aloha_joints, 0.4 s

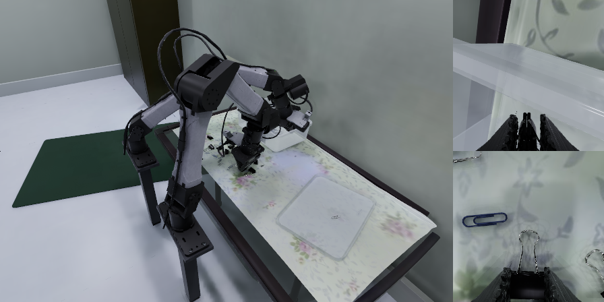R joints 16 105 61 -45 -14 -87, 286 -76 15, -5 23 -97, 98 22 0, 23. L joints -23 148 133 -50 -8 56, 560 -18 49, 45 -5 -89, -88 -22 -43, 18. Camera -153 -679 631, 42 69 -59, 85 -52 0
[-0.410, 2.579, 2.330, -0.870, -0.132, 0.977, 0.19, 0.281, 1.836, 1.057, -0.777, -0.247, -1.518, 0.25]

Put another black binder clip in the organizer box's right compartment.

[-0.412, 2.576, 2.333, -0.865, -0.138, 0.977, 0.39, 0.281, 1.836, 1.057, -0.777, -0.247, -1.518, 0.00]
